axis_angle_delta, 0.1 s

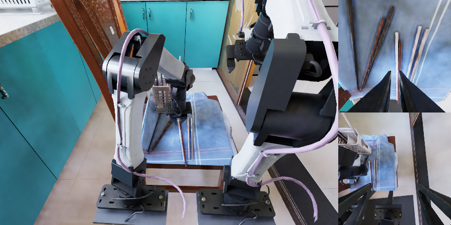R 279 -191 323, 49 0 -87, 1 -100 1, 90. L 322 19 59, 10 1 -99, 10 -99 0, 15. Camera -240 1 556, 78 8 -62, 7 -100 -4

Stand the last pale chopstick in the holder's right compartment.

right position: 0.0 0.0 0.0
left position: 0.4 0.1 -1.8; rotation: -0.08 -0.44 0.90 0.4; gripper: 1.6
